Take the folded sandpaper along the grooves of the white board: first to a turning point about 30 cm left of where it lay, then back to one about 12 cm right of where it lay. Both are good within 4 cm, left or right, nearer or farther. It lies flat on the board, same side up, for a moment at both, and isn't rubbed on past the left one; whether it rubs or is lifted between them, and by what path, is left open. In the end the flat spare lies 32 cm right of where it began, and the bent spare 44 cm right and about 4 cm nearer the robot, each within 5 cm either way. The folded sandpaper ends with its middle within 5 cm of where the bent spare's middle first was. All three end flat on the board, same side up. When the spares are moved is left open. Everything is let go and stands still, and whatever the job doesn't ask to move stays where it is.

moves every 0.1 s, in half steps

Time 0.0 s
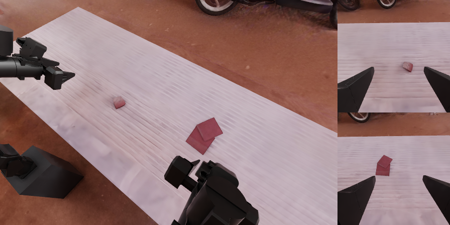C560 R527607274545563563580502440087 L407611359547566558581494441087

R504514516500500500495 L508514502496492500500
R509528532 L515528503488484500500
R518554559498502501492 L531552505477468500500
R524572578498504501493 L542570508470456501500
R530590596497504502491 L552586510466446501500
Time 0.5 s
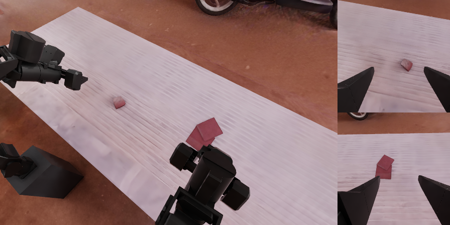C560 R531620287545564561579502439070 L414623360532576556592488464087

R531594602498504504492 L556594509463442500500
R530596605499504503491 L558596508461440500500
R530594605498504501492 L558596508461440500500
R531592607498504501491 L558596508462440501500
R531592607498504501491 L560594507462442501500
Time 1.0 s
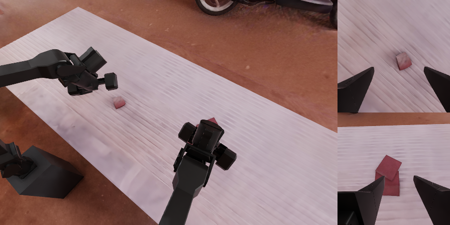C560 R538643311546567558578501437052 L426645362507591541598486514087

R531588598498504501491 L554588506463446500500
R526582594498504501491 L547582505466450501500
R519560570498502501491 L537558504475462500500
R513544548498502501495 L525540504482474501500
R507518524 L513518502493488500500
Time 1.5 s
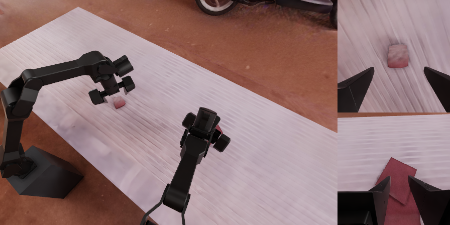C560 R543662331547569556576501435032 L437663363494598517585496552087

R502504508500500500496 L503506501
hold
hold
hold
hold
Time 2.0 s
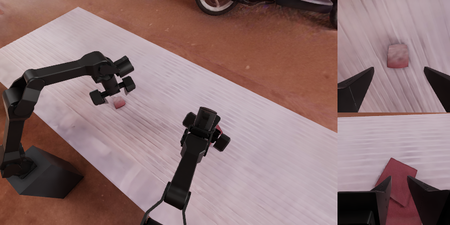C560 R544663331547569555576501435028 L437664363494598517585496553087

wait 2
R509508511 L496514509498498501495
R516518521 L494530517498498501495
R525530532 L492540518498498501494
R532538539 L492544514
R525536532 L496542509
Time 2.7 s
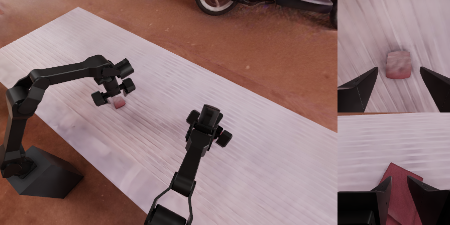C560 R549669338547569555575501434028 L436671366494599516584497554075

R514536517 L499538505
R506532506 L499522503500500500491
R502532503 L500508500500500500495
R515520489 L502500499500500500491
R531510478 L502502499500500500491
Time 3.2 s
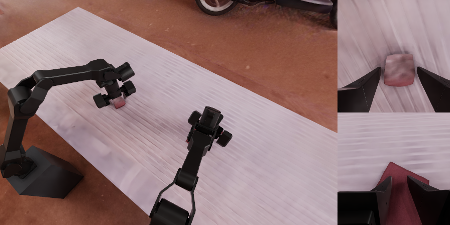C560 R552673339547567557576502435028 L435675366494599516584497554058

R557508458498504501500 L501500502500500500491
R576510443497506499500 L500500500500502500491
R585512435497506499500 L500500500500500500491
R589510433 L500502500500500500491
R589510433496504500500 L501498502500500500495
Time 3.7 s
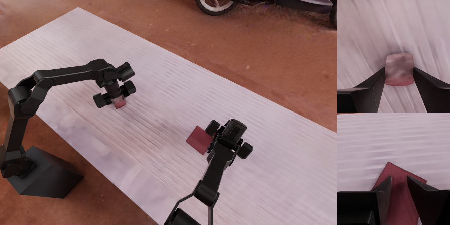C560 R569673327549567556574502433028 L436675366494599516584497554044

R589510433496504500500 L500498500500500500491
R587510434498504501500 L484500512500502500495
R587510434498504501500 L469500522501504502495
R587510434498504501500 L445500541501508502495
R588508436497506502500 L432500550501510502506
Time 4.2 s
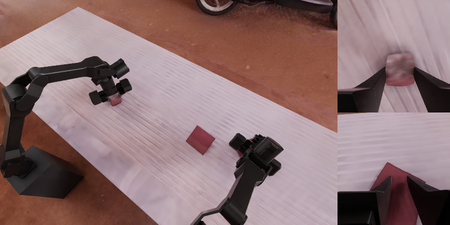C560 R594673310551567554571502430028 L428675372494599516586497551042

R587508434497506502500 L423500558503510501500
R587506434 L424500557503510501500
R583506436497504499500 L423502555501512502500
R581506440 L425502554501512502500
R563508453 L425498554501512502500
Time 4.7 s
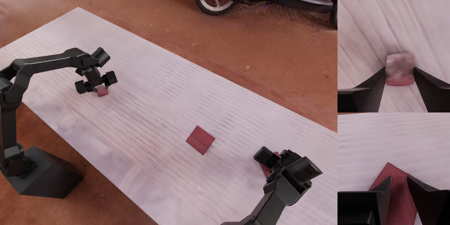C560 R615673295553567551569501427028 L409675386495598517590497543042

R545508465498502501500 L424498557503510501500
R520488482 L424500557503510501500
R504468491 L424500557503510501500
R468448504 L426498556501512502500
R444428511498498501500 L426498556501512502500
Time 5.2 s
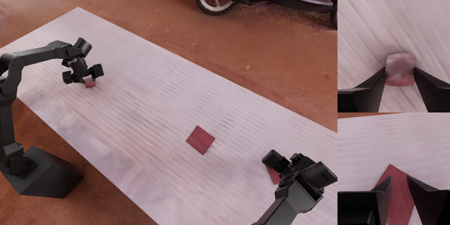C560 R616666292553569550568500427028 L390675400496598519594497534042

R401456520498494504500 L426500556501510502500
R373490524497494506500 L425500554501510502500
R360510525494494506500 L441500543500508500500
R361508527496494505500 L457500534500506500500
R361504527496494505500 L479502516
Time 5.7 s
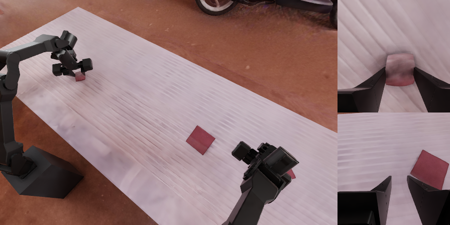C560 R584662298547572551573501431028 L375675411497598519596497528042

R361502527496494505500 L492504507
R360502525496494505500 L500504500
R360504525496494505500 L502504499
R363502526496494505500
R363502526496494505500
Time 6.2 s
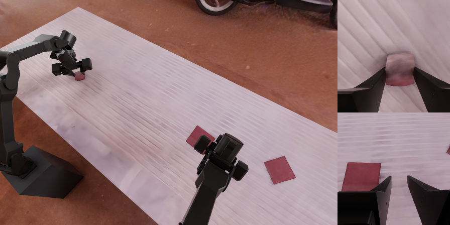C560 R548662305542576550576501435028 L375675411498598519596497528042

R369502524496494505500
R380502520496494505500
R412502516
R439502510498498501500
R471500502
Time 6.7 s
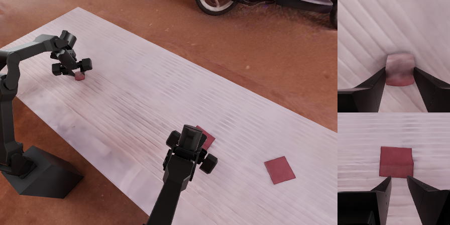C560 R525662309538578550579501439028 L375675411497598519596497528042

R491502500
hold
hold
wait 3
R509510516 L501498497
R516518532 L499494498
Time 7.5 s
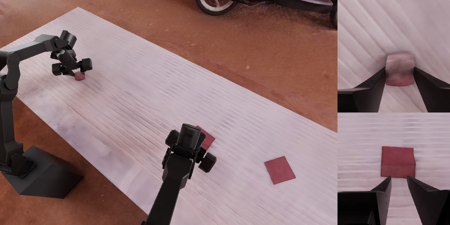C560 R526663311538578549579501438028 L375675411497598519596497528042

R527528551500498500500 L516498488500504500500
R531534563 L531498478
R528534553 L557498458500508500500
R520534539 L573500447500512500500
R509534520 L584500438499514498500
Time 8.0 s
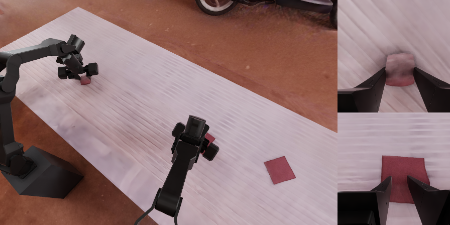C560 R531671322538578549579501439028 L385675404498598520598498522042

R502534508 L586500437497512499500
R510520485 L586498437500512500500
R521510468500502500500 L588498436500514500500
R540512438498508501500 L587500434499514498500
R555510418496512500500 L585498435499512498500
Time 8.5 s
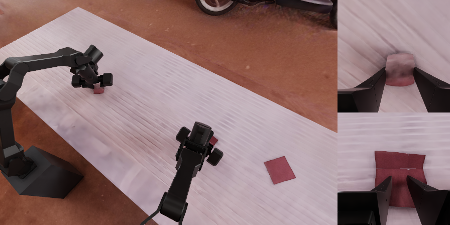C560 R536673319539577551578502438028 L406675388500598519599498511042

R562512407496512500500 L585498435498512501500
R562510407498510501500 L588498436498512501500
R561510405498510501500 L586498437500512500500
R560510404496512500500 L586498437499514498500
R561510405496512500500 L588498436499514498500
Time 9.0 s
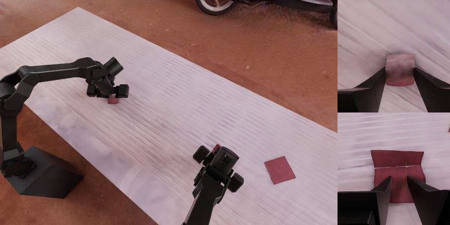C560 R554674295544577546571502429028 L431675371503598518600497498042

R561510405497512502500 L586498437499512498500
R561508405498512501500 L586498437500512500500
R558508404498512501500 L586496437498514501500
R563508409498512501500 L584496438498514501500
R566508409497512502500 L583496439499512498500
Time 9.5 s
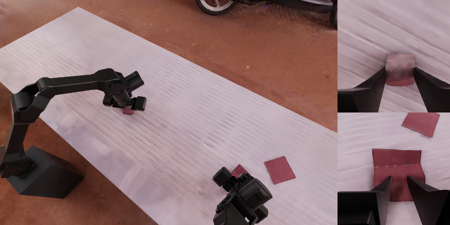C560 R571674272549577542563502423028 L452675355504599517599498487042

R573506414497512502500 L563498453499508498500
R577504421498512501500 L545498465500506500500
R587504430498512501500 L522496485
R588504436498512501500 L507498496
R594504446498512501500
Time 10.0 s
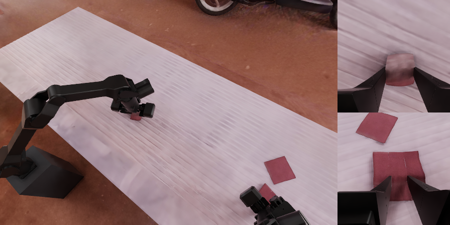C560 R592674255553577536555502416028 L460675349505599516599498483042

R598504453498512501500
R600500461498512501500 L499498503500500500525
R597502465498512501500 L500496500499500498525
R574504476500508500500 L498498501500500500514
R555504483500506500500
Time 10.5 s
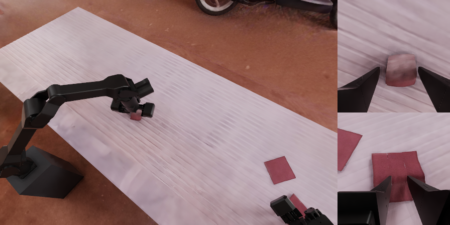C560 R615674247556577531547501412028 L460676349505599516599497483066

R526484492 L500474500
R504464495 L500456500
R475436512498496501500 L483426510501496497500
R454412529500492500500 L464410518500492500500
R416442555500486500507 L425436545500480500509
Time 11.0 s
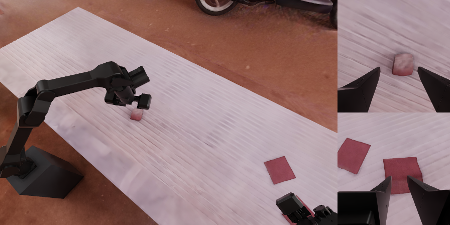C560 R611661250554578531549501413030 L455661352505599516599497487067

R391482571498482501507 L393466563500470500509
R378504581498480501508 L376488573500466500509
R376506582499480503500 L376488573500466500500
R379502578500482500508 L385486565500470500508
R379504578498482501506 L393488563500470500506
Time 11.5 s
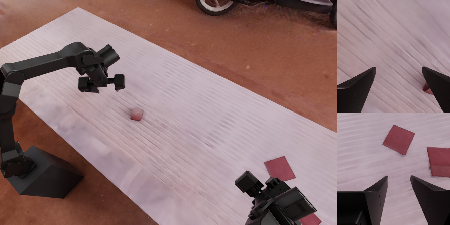C560 R580661270547579539563500423043 L426656369500599517599497516082

R377504579498480501507 L423490546500478500506
R377500579500480500500 L446494531500486500500
R377500579501480502508 L475496512
R377502579501482502505 L491498505
R377502579498482501508
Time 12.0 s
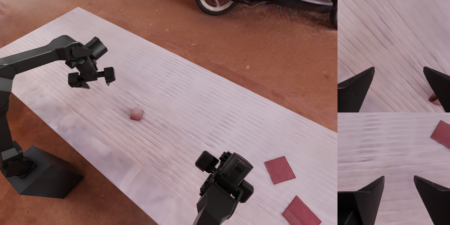C560 R551661288540579546575501433054 L417655375498599517597497524085

R376502578498480501500
R377500579500480500508
R378500577501480502500
R379498578501482502508
R377500579498480501505
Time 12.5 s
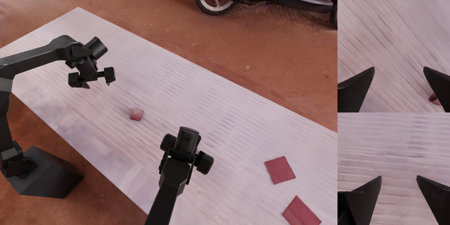C560 R516661309531580552586501449066 L417655374499599517597497524085

R377500579498480501507
R374498579498480501500
R374498579500480500508
R379498578501482502505
R379498578501482502508
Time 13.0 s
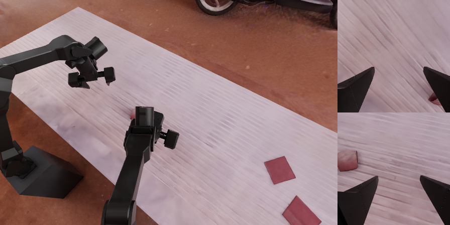C560 R487662327522581555593500463077 L417655374499599517597497524085

R379498578498480501500
R385498573498482501507
R391496567500482500500
R422498549500488500500
R444498534500492500500
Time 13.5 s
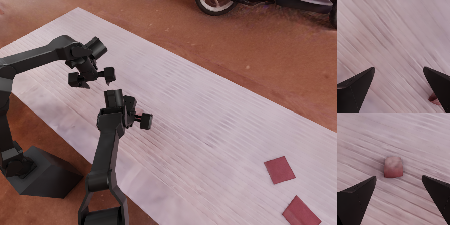C560 R458662344513581557597501477084 L417655374499599517597497524085

R475500517
R491500505
hold
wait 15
R505512518500498500500
R505526534
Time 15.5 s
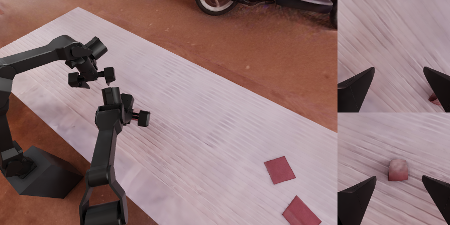C560 R457662346512581557598501478084 L417655374499599517597497524085

R509538541500498500495
R507542537500496500495
R503538526
R503538517
R502524508500500500491
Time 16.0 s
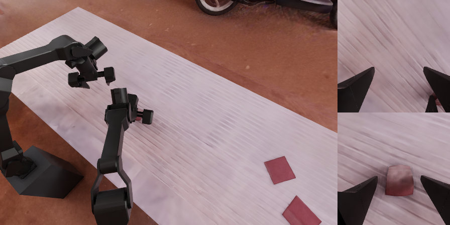C560 R458673354511581557598501480075 L417655374499599517597497524085

R499508503500500500491
R500502500500500500491
R498500501500500500491
R500498500500500500491
R498498501500500500491
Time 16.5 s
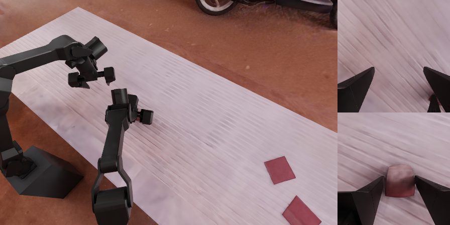C560 R458674354511581557598501480056 L417655374499599517597497524085

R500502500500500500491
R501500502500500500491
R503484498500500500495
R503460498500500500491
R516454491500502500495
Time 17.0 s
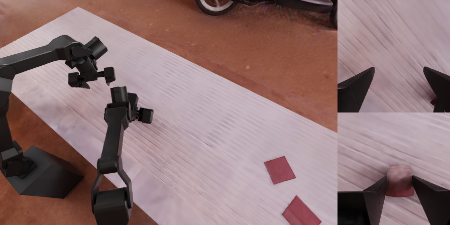C560 R459669354511582557598501480043 L417655374499599517597497524085

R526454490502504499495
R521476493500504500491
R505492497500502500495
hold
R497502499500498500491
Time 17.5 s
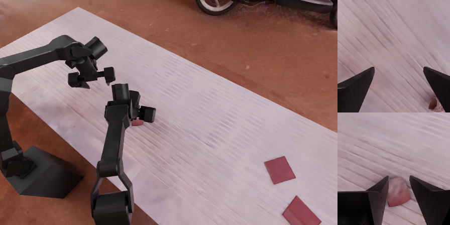C560 R462665352512581557598500478037 L417655374499599517597497524085

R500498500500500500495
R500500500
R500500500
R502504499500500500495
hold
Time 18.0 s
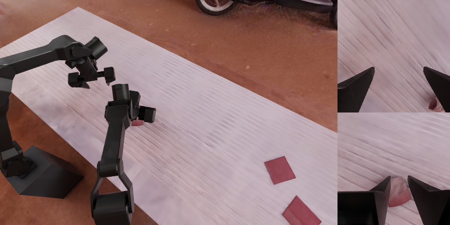C560 R462666352512581557598501478028 L417655374499599517597497524085

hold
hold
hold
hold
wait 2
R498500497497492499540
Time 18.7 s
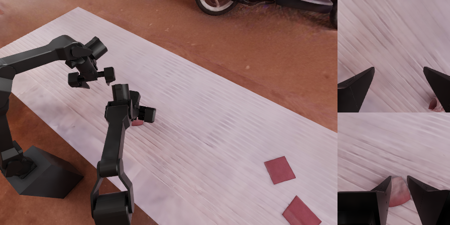C560 R462665352512581557598501478028 L417655374499599517597497524085

R495498491493486500540
R493498488493482500534
R494496485493480500512
R494498485493480500500
R495498487493480500500
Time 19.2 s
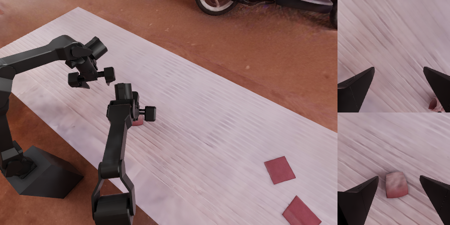C560 R460665349505584553600500492076 L417655374499599517597497524085

R493502488491480500500
R494502490491480500500
R495506491493484500500
R495516491495486499500
R496526498497492499500
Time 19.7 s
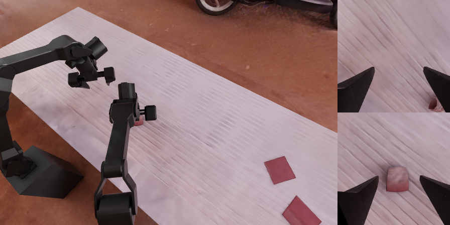C560 R458667346497588548600500507076 L417655374499599517597497524085

R497538502
R499540505
R499538505
R499524503500500500495
R500508500500500500495
